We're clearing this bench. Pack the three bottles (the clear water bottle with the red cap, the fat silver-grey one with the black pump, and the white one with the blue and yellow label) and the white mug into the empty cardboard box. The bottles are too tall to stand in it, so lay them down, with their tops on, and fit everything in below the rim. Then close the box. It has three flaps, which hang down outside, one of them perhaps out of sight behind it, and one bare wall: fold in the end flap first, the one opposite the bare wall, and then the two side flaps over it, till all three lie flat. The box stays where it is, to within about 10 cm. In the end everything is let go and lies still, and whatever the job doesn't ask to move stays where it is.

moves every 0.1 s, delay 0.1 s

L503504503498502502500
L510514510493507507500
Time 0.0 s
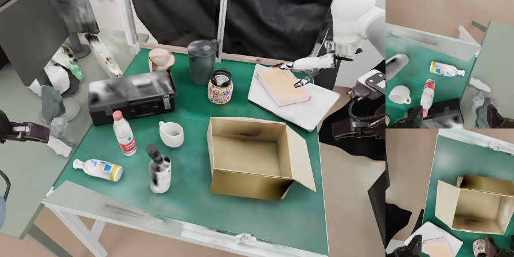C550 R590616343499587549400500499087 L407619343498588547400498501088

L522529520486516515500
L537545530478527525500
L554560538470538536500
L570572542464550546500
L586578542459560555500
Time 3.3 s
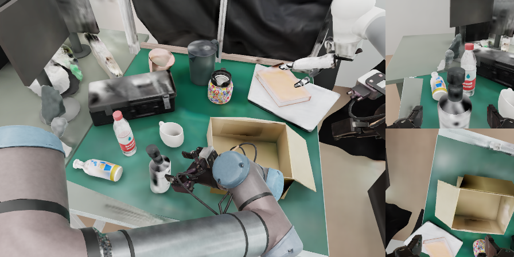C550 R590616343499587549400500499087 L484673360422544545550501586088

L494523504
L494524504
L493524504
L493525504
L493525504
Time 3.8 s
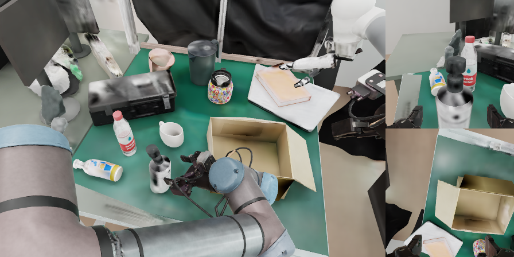C550 R590616343499587549400500499087 L483681361422544545550501586088

L493525504
L493523504
L493522504
L493520504
L492519505
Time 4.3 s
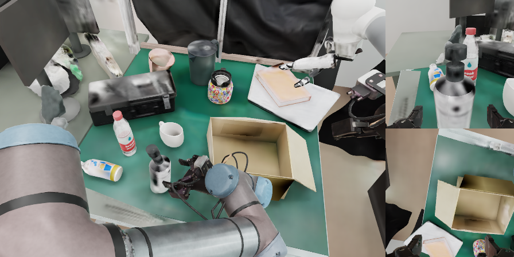C550 R590616343499587549400500499087 L481687363422544545550501586088

L491517505
L489516506
L487514507
L484513508
L500500500
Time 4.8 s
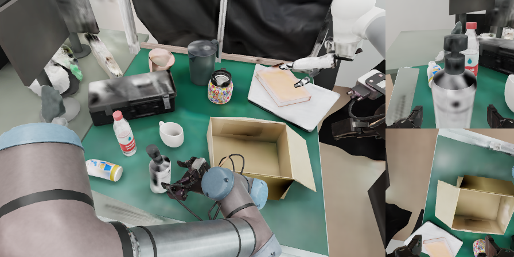C550 R590616343499587549400500499087 L480691364422544545551500586088

hold
L501498498
L508495496
L508495496
L506496497
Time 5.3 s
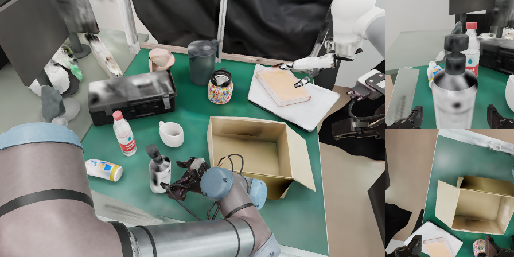C550 R590616343499587549400500499087 L479691364422544545551501586088

L504498498
L502499499
hold
hold
hold
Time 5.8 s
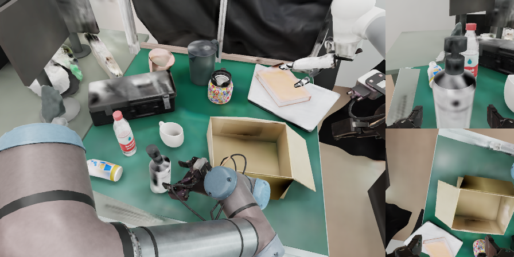C550 R590616343499587549400500499087 L481690363422544545550501586088

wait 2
L498502499500505500500
L497503498500510499500
L496503497500515499500
L496503496501518499500
L492504500501514500500
L489506504501510500500
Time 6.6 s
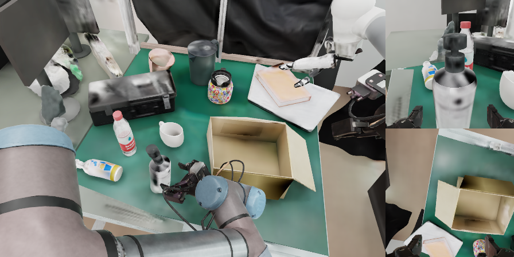C550 R590616343499587549400500499087 L480691362427544553559500581088

L486508508500506500500
L484509511
L484508512
L483508513
L483508513
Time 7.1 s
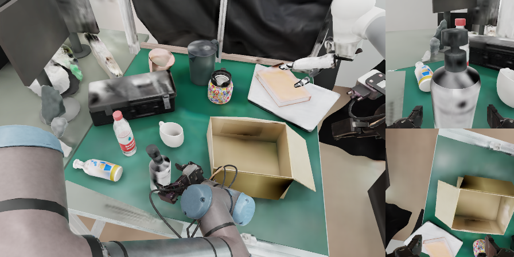C550 R590616343499587549400500499087 L476694365431544558564500576088

L483509513
L484509512
L485509511
L487508510
L490506507500500500460
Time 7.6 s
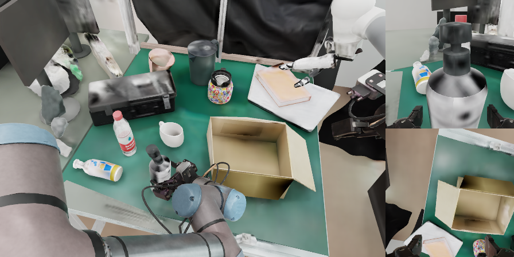C550 R590616343499587549400500499087 L472696369431544558565500576088

L493504505500500500460
L496502502500500500460
L498501501
L498500501500500500460
L498500500500499500460
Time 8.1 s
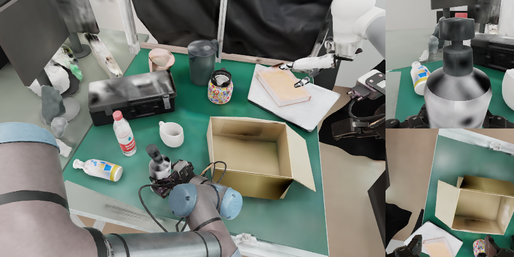C550 R590616343499587549400500499087 L470697370432544558565500576070

L498500500500499500460
L499500500500499500460
hold
hold
hold
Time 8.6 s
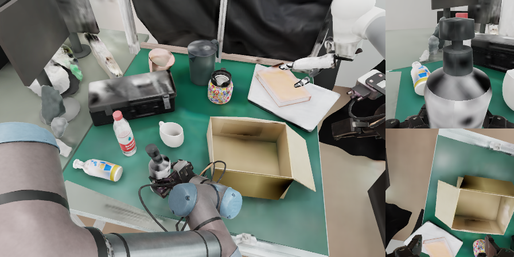C550 R590616343499587549400500499087 L470697370431544558564500577070

hold
L499494499
L499488499
L500482500
L501477501
L501475501
